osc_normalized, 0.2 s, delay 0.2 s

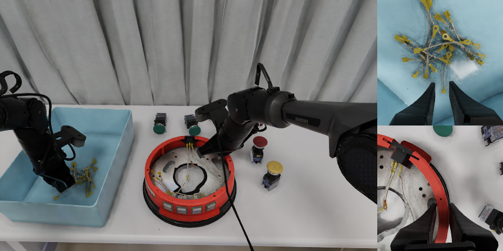R 452 -102 62, 32 12 -94, 47 -88 5, 18. L 375 299 34, -2 2 -100, -61 -80 0, 19. Camera -2 -16 552, 75 0 -66, -1 -100 -1

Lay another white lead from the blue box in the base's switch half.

[0.000, 0.000, 0.000, 0.000, 0.000, 0.000, 0.75, 0.002, -0.003, 0.001, 0.000, 0.000, 0.000, 0.60]
